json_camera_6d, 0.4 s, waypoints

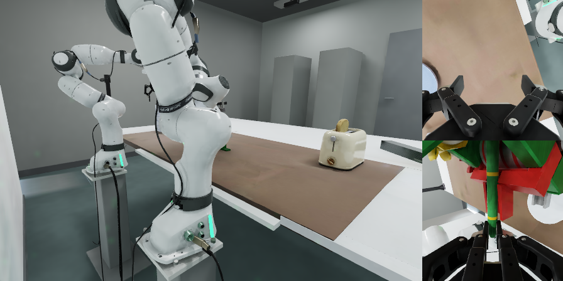R -134 -88 1134, -55 45 71, 32 89 -32, 13. L -348 -250 1391, -1 98 22, -97 5 -24, 87. Camera 327, 0 -98 -22
{"right": {"position": [-0.134, -0.088, 1.134], "rotation": [0.775, -0.054, 0.630, 0.319, 0.893, -0.316], "gripper": 0.013}, "left": {"position": [-0.348, -0.250, 1.391], "rotation": [0.245, 0.215, -0.945, -0.969, 0.046, -0.241], "gripper": 0.087}}

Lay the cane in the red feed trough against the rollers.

{"right": {"position": [-0.134, -0.088, 1.134], "rotation": [0.774, -0.054, 0.630, 0.319, 0.894, -0.316], "gripper": 0.039}, "left": {"position": [-0.348, -0.250, 1.391], "rotation": [0.244, 0.214, -0.946, -0.970, 0.046, -0.240], "gripper": 0.088}}
